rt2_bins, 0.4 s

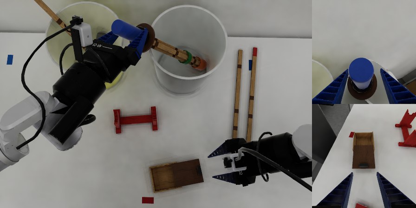R 240 -177 83, -16 75 -64, 98 20 -1, 55. L 536 41 324, 83 -53 -16, -39 -77 50, 70. Camera 183 -17 1034, 24 0 -97, 1 -100 0

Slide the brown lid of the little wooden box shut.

0 128 128 128 128 128 128 120 99 147 132 129 128 128 75
